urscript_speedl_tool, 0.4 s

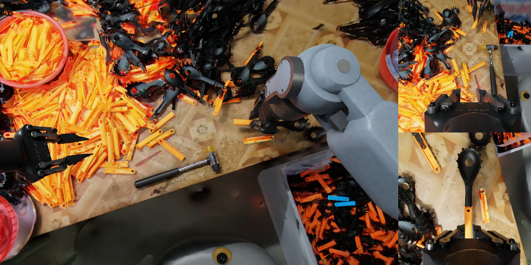R 122 688 143, -17 98 0, -3 0 -100, 12. L -217 564 67, 54 82 19, 33 0 -94, 29. Camera 736, 0 99 17, 100 0 0

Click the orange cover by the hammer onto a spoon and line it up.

speedl(in_tool([0.006, 0.011, -0.021, 0.00, 0.00, 0.00]), a=5) # right
rq_move(255) # right
speedl(in_tool([0.000, 0.000, 0.000, 0.00, 0.00, 0.00]), a=5) # left
rq_move(180) # left
